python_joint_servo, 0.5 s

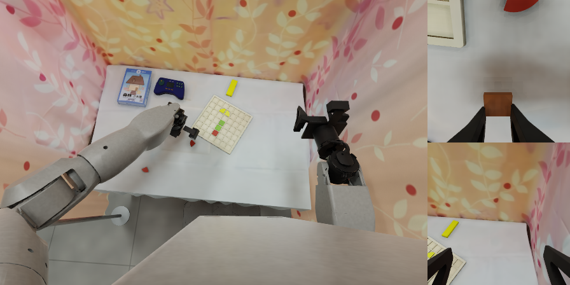R joints 31 -3 -3 126 -4 -27 0, 442 -248 351, 92 -1 -38, -1 -100 0, 89. L joints 24 37 -63 -77 -49 16 62, 487 231 51, 11 14 -98, -90 43 -4, 24. Torso joints -70. Base. Head 0 74. Camera 159 59 942, 28 0 -96, 1 -100 0
right.servo_j([0.544, -0.053, -0.054, 2.198, -0.066, -0.477, 0.009])
right.gripper.move(0.089)
left.servo_j([0.419, 0.650, -1.095, -1.338, -0.863, 0.284, 1.076])
left.gripper.move(0.024)
torso.move(-0.070)
base.move(0.000, 0.000, 0.000)
head.move(0.000, 1.287)

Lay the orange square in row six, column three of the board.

left.servo_j([0.447, 0.450, -1.187, -1.300, -1.058, 0.400, 1.121])
left.gripper.move(0.021)
head.move(0.000, 1.285)
